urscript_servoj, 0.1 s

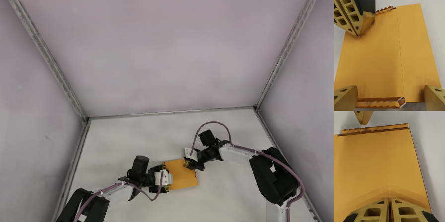R joints 24 115 71 -21 -42 -57, 349 -32 53, 1 73 -68, 100 -1 0, 0. L joints -25 94 37 8 35 57, 285 66 60, 24 -75 -61, -95 -5 -31, 64. Camera -41 63 884, 68 -2 -73, -7 -100 -3
servoj([0.4119, 2.0137, 1.2367, -0.3727, -0.7358, -1.0028]) # right
rq_move(255) # right
servoj([-0.4348, 1.6337, 0.6454, 0.1437, 0.6108, 0.9882]) # left
rq_move(80) # left

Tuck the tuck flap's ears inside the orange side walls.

servoj([0.4115, 2.0222, 1.2485, -0.3999, -0.7377, -1.0047]) # right
servoj([-0.4378, 1.6347, 0.6503, 0.1446, 0.6119, 0.9867]) # left
rq_move(81) # left
